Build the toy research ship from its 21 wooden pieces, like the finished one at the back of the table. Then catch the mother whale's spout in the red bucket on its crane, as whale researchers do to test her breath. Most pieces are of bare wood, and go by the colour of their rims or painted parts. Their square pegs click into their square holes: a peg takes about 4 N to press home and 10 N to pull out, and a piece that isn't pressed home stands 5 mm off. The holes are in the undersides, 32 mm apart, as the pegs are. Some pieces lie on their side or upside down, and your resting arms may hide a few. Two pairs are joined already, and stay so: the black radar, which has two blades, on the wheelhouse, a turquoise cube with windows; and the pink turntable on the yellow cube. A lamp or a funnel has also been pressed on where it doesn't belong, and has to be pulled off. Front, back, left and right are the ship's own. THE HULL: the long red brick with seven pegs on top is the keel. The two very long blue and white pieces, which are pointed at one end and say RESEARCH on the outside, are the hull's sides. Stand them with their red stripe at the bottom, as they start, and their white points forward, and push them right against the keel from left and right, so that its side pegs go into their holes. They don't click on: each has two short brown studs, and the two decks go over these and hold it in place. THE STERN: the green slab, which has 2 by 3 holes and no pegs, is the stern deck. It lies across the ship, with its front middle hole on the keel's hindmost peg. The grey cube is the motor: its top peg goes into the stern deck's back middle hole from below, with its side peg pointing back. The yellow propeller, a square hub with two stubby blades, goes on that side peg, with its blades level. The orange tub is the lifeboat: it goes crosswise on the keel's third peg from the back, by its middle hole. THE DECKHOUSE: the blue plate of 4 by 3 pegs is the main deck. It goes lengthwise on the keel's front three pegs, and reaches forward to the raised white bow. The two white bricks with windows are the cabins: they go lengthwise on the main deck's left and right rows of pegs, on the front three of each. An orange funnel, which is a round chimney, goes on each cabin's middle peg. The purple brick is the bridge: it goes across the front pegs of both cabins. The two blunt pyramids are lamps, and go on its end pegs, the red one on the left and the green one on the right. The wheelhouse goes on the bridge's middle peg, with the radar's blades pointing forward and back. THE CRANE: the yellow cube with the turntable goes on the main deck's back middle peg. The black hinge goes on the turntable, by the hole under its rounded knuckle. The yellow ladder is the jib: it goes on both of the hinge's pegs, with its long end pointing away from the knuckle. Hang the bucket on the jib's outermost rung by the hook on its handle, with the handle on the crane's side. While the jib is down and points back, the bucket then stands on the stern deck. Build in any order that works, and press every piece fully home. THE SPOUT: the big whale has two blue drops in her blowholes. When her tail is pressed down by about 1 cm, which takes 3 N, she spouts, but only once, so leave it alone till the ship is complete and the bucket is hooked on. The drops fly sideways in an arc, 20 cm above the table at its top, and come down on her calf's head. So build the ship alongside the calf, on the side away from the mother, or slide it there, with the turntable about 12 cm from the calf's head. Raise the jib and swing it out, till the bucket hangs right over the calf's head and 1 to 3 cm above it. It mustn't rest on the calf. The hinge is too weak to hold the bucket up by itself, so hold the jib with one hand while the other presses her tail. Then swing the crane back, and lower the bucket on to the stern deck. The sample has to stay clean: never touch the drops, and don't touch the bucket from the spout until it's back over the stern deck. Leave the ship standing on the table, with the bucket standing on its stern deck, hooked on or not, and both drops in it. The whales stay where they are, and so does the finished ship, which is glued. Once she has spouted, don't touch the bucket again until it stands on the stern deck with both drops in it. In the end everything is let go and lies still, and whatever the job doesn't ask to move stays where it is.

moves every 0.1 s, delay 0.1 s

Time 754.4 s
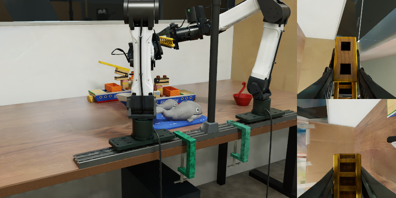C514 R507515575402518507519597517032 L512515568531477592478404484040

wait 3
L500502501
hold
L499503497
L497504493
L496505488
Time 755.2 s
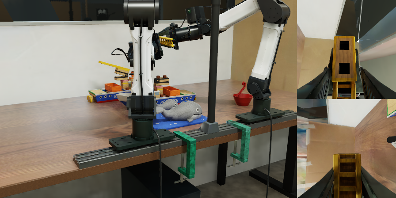C514 R507515575402518507519597517032 L512514568531477592478404483045

L494508483
L493513479
L490514477
L489515476
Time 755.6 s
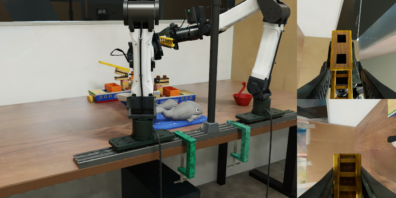C514 R507515574402518507519597517032 L512514562532476591478404482045

L489515476
R499497503503500498490 L492515484497500499500
R497496506505500497490 L494514491496500499500
R493490511511498495490 L496513496496500499500
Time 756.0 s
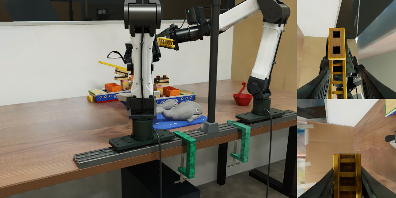C514 R508518574403522507523596516032 L510515557532474591479404480045

R488480518517497494490 L495513497496500499500
R486476521522495492490 L496519503493498500500
R486475523525494491490 L498523508491497501500
R489475524527493491490 L502526517488495503500
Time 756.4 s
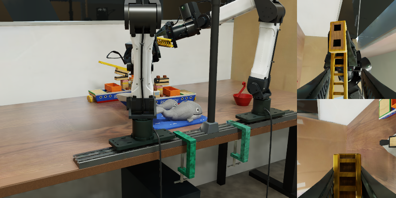C514 R505516577405531505532591526032 L510516557532476592479404482045

R491476524528492491490 L504527524487493506500
R494478522528490492490 L509526530487492510500
R495480521528489492490 L510522532488490513500
R496484517522492495490 L506516525492491512500
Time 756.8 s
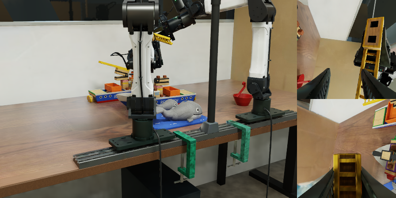C514 R503512583410544505541577550032 L514527565530497595487401501045

R496485516522491496490 L506518523492491514500
R497487516522489494490 L509523524489491516500
R497487518524487493490 L514529523487492519500
R497488519525486493490 L514528521488492521500
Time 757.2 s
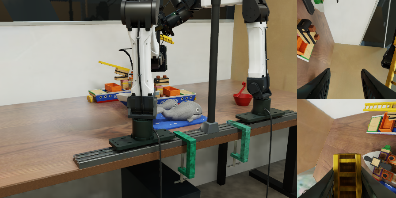C514 R502510587414551504540562567032 L519536571525515596501401515045

R498489518526485494490 L512526517489493522500
R499491517526484494490 L512526515489494523500
R501492516525483494490 L511524512490495523500
R501493516525483494490 L511522510491496523500
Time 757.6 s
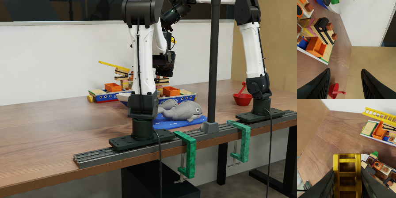C514 R502509590419558502535546582032 L524544574519531593519406528045

R502495515524482494490 L507517507493496520500
R503497514523481494490 L505514506495497517500
R503504513522480493490 L501508505498497512500
R504510513521479493490 L499505504499497508500
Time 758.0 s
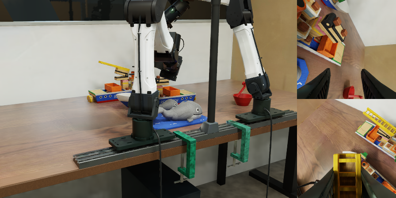C514 R504510592424565500522526594032 L528549575512541590535413535045

R504520512518478492490 L498504503499498505500
R505528512517478491490 L499503503499498504500
R505535511514478491490 L500503503499499503500
R506538509512478491490 L500503503499499503500
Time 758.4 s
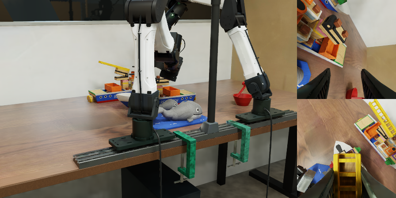C514 R506518594433574495503510599032 L528550575509542590537414536045

R505529508509482494490 L500503502
R506530507507482495490 L500502501
R508534505505481494490
R508532504503484494490
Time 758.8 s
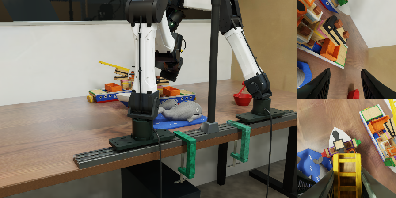C514 R508528595441580489485502599032 L528550576508543590539416536045

R509538503502482494490
R510538501502482494490
R510535500501484495490
R509534500499487495490
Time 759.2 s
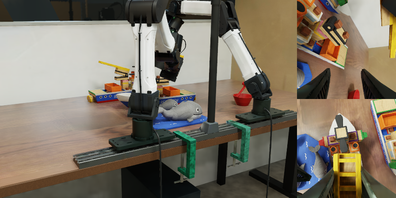C514 R510538596449584483468500595032 L528550576508543590539416537045

R509530501499489496490
R509528501498491497490
R508524501498493498490
R506521503498496499490
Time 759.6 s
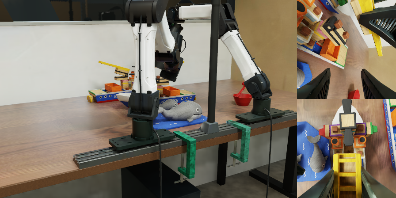C514 R513546595455586478457501590032 L528550576508543590539416537045

R503518505
R503516505
R503514504
R504514504
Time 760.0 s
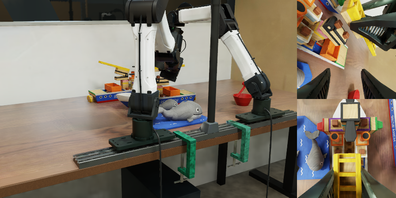C514 R514550596456587477455501589032 L528550576508543590539416537045

R503513504
R503510503
R502507503
R502504502
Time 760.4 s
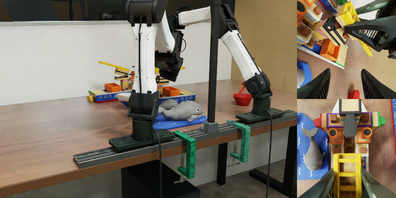C514 R515553596456587476455501589032 L528550576508543590539416537045

R501503502
R501503502
R501503502
R500502502
R499502500
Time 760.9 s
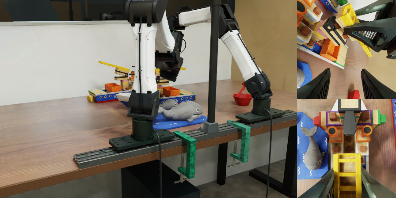C514 R515553597456587477455502589032 L528550576508543590539416537045

R498502499
R498502499
R499502499
hold
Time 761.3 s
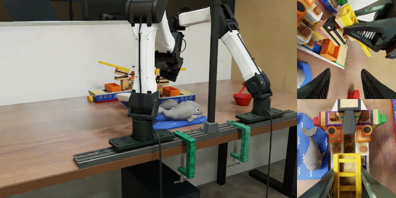C514 R515554597456586475455503589032 L528550576508543590539416537045

hold
hold
R501499501500502500490
R502499502500505500490
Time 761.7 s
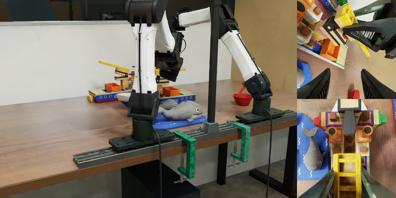C514 R515554597456586475455503589032 L528550576508543590539416537045

R503500503500507499490
R504497502501509499490
R505496501501510499490
R506496501501510498490
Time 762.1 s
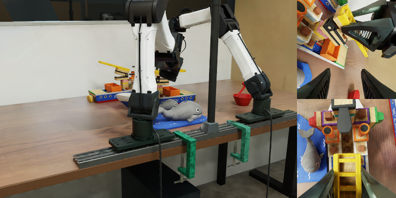C514 R515555598454586477459502591032 L528550576508543590539416537045

R506497501501509497490
R506498502502508497490
R507498501502506497490
R507498501502504497490
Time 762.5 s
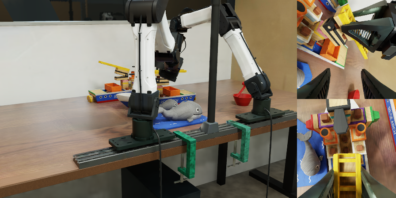C514 R515555598451585480465502594032 L528550576508543590539416537045

R506498501502503497490
R506498501502503497490
R505498501502503497490
R504498501502502498490
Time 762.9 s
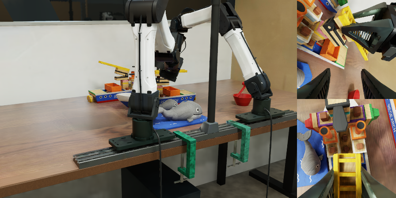C514 R516555598452586481467502594032 L528550576508543590539416537045

R502497501
R500497500
R499497500
R499497500
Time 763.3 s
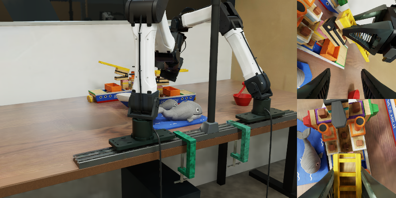C514 R517555598454587483469502595032 L528550576508543590539416537045

R499497499
R499497499
R499498499
R498498499
R498498499
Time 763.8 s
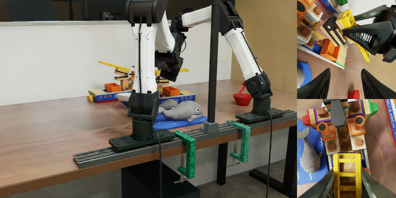C514 R517555598454587484469502595032 L528550576508543590539416537045

R498498499
R499498500
R499498500
R499498500
R498498499
R498498499
R499498500
R499498500
R499498499
R499498499
R499497500
R499496500
R499496500
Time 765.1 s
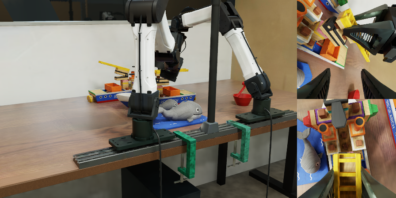C514 R517555598454587483469502595032 L528550576508543590539416537045

R499496499499502500490
R498496499499503500490
R498497499498504499490
R499497499498504499490
R499498499498504499490
R499498499499503499490
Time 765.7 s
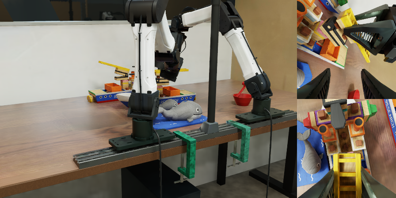C514 R517555598453587483471503596032 L528550576508543590539416537045

R499498499
R499498499
R499498499
R499498499
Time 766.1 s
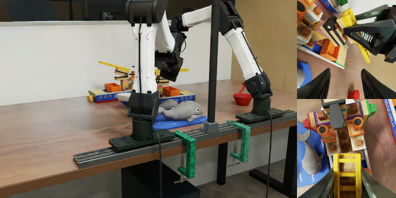C514 R517555598453587483472504596032 L528550576508543590539416537045

R499498499
R499498500
hold
R499498501
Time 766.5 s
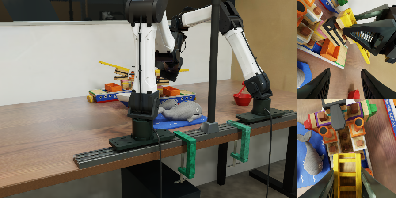C514 R516554598454587483473504596032 L528550576508543590539416537045

hold
hold
hold
hold
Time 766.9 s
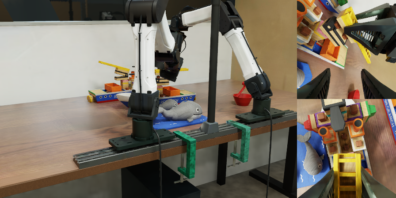C514 R516554598454587484473504596032 L528550576508543590539416537045

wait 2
R500501500
R500502500
R500503500499500500490
R501504500
R500504500
R501505500
R501506500498500499490
R501506500
R500507500
R500507501
R500509501
R500509501
R500510501
R500511501
R500511501
R500511501
R500511500
R500511500
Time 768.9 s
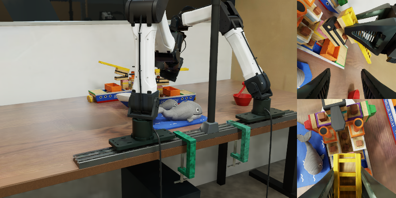C514 R516554598454587484473504596032 L528550576508543590539416537045

R501511500497500498490
R502511499497500498490
R501511499497500498490
R501510499497500498490
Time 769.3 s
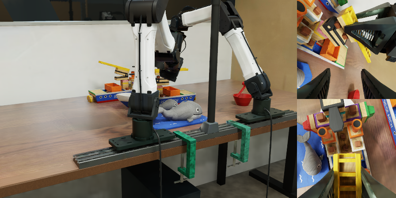C514 R516554598453587484473503596032 L528550576508543590539416537045

R501509499498500498490
R501505499
R502504499
R502504499
R501502499
R501500499500500500490
R501499500
R502499499
R502499498
R503499498
R503499498
R503499498499500499490
R503499498
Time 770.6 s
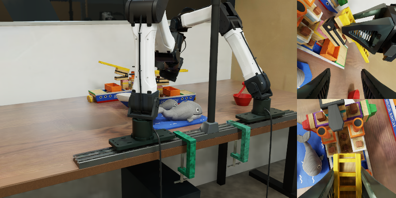C514 R516555598454587482473505596032 L528550576508543590539416537045

R502499499
R502499499
R502499499
R502499499
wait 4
R501500500
R501501500501500498490
hold
R502502501502500497490
R502502502502500497490
R502503502503500497490
R502503502503500497490
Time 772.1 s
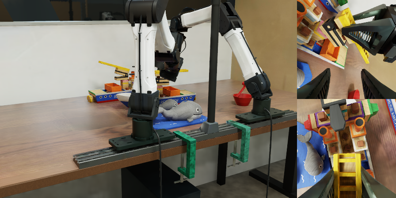C514 R516555597454587482473506596032 L528550576508543590539416537045

R503503503503500496490
R503503503503500496490
R503504503503500496490
R503504503503500496490
R504504504503500496490
R504504504503500496490
R504504503503500496490
R504504503503500496490
R504505503503500496490
R504505504503500496490
R504504504503500496490
R504504503503500496490
R504504504503500496490
R502500502502500498490
R501496500501500500490
R501493500
R501491501
R501491503504502500490
R499491505507504501490
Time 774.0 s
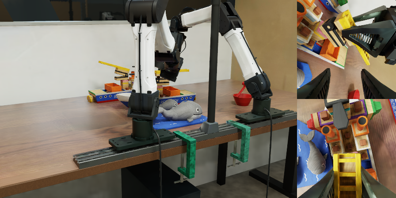C514 R517555596455587480473508596032 L528550576508543590539416537045

R500491505507505501490
R500491504508506500490
R498493504507504500490
R498494505507503500490
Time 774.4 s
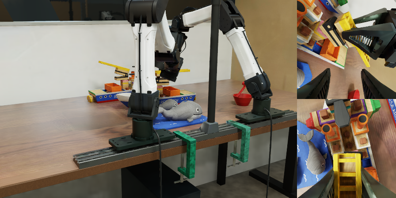C514 R518555596455588484476505597032 L528550576508543590539416537045

R498496505506503501490
R498497505505502501490
R498496505505502500490
R498496505504502500490
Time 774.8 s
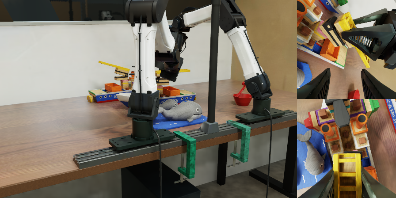C514 R518555596454588486477503597032 L528550576508543590539416537045

R498496505504502500490
R498496505504502500490
R498496505504502500490
R498496505504501500490
R498496504503501500490
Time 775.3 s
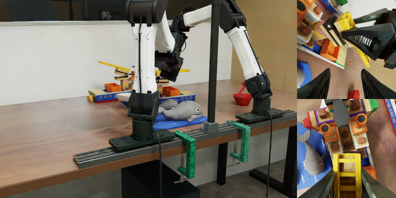C514 R518555596454588488477502597032 L528550576508543590539416537045

R499497502
R499497502
R499497500
R499497499
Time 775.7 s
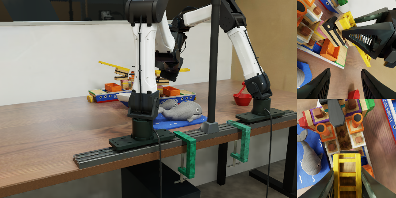C514 R518555597455589490479500598032 L528550576508543590539416537045

R499497499
R498497499
R498497499
R499498499
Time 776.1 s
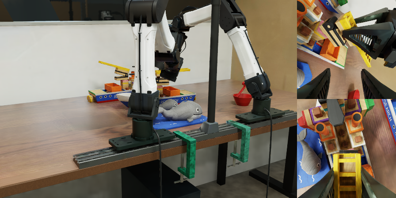C514 R518555597455589491479500598032 L528550576508543590539416537045

R499498499
R499498499
R499498499
R499498499
R499498499
R499498499
R499498499
R499498499
R499498499
R499498500
R498498500
R497497500500500502490
R495497500
R495497500
R494497500
R494497500500500503490
R495497501
R496497501
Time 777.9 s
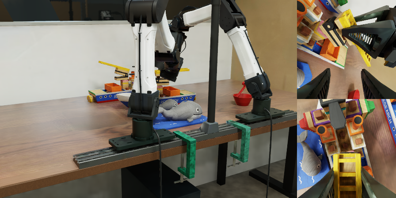C514 R517555597454588491478499598032 L528550576508543590539416537045

R498498500
R498499500
hold
hold
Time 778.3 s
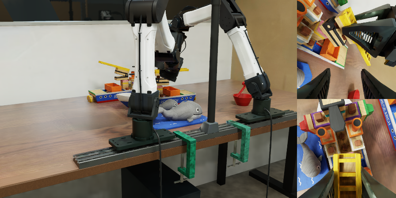C514 R516554597453588491478499598032 L528550576508543590539416537045

hold
hold
R501500501
R501501502500501499490
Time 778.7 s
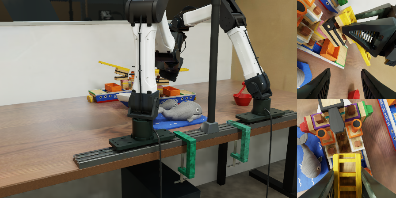C514 R516554597453588491479499598032 L528550576508543590539416537045

R502502502
R502502502
R502502502
R502503503501501498490
R502503503
R502503503
R502503502
R502502502
R501502502
R501502501
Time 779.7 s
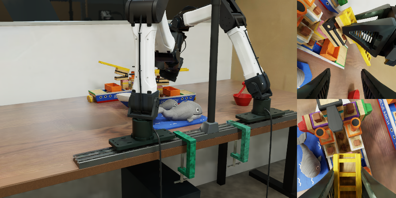C514 R516555598454588492479498598032 L528550576508543590539416537045

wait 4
R500502499
R500503499
R500503499499500499490
R501504499
R500504499
R500505499
R500506499
R500507499498499499490
R500508499
R500508499
R500509499
R500509499
R500509499
R500509499
R500509499
R500509499
R500509499
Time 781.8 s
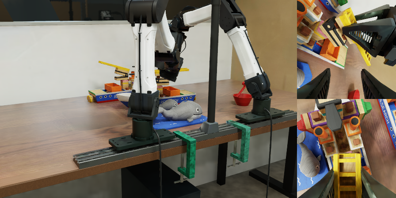C514 R516555598454588492480498598032 L528550576508543590539416537045

R500506499
R500505499
R500505499
R500504499
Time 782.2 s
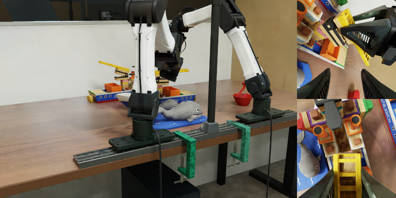C514 R516556598455589491479499598032 L528550576508543590539416537045

hold
hold
R500502499498500501490
R501503500498500502490
R500504499497500503490
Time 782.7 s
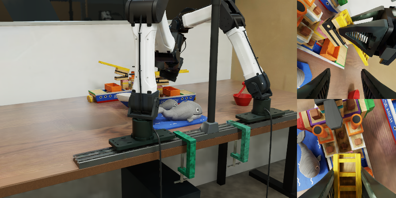C514 R516557598454588490479500598032 L528550576508543590539416537045

R500505499497500504490
R502508497497500501490
R503512496498500498490
R505515496498500496490
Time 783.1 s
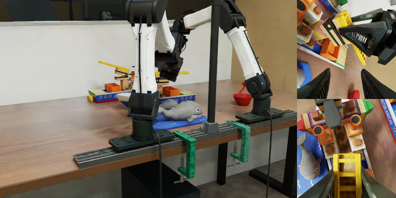C514 R516557598450586487479503598032 L528550576508543590539416537045

R506518495498500495490
R506520495498500494490
R508522495497501493490
R508524493496501492490
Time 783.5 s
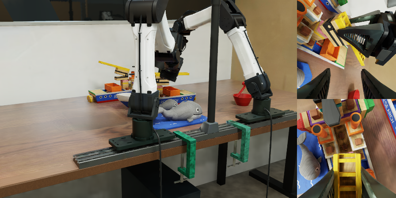C514 R517558598450586487479503598032 L528550576508543590539416537045

R510527492496501491490
R511531492495501490490
R512534491494501489490
R514537490494501488490
R515540489493501487490
R517544488492501486490
R518547487492501485490
R519550487492501484490
R520552486491501483490
R521554486491501482490
R522557484490501482490
R524560483489501481490
R525563482488501480490
R527566480488501478490
R527566480488500478490
